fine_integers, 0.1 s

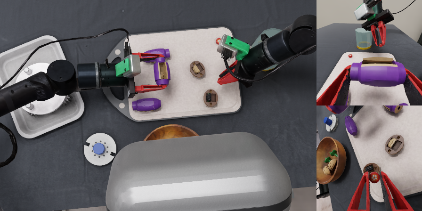R 363 -152 91, -14 65 -74, 77 -40 -49, 16. L 393 6 113, -2 -98 -17, -100 2 0, 67. Camera 154 39 1038, 17 -2 -99, -12 -99 0
36252,-15150,9128,-21581,-11048,-2422,1570,39278,574,11267,13195,-13433,11042,6698

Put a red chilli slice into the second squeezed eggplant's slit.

37207,-14845,12289,-22578,-5379,-844,892,39275,579,11278,13178,-13447,11066,2590
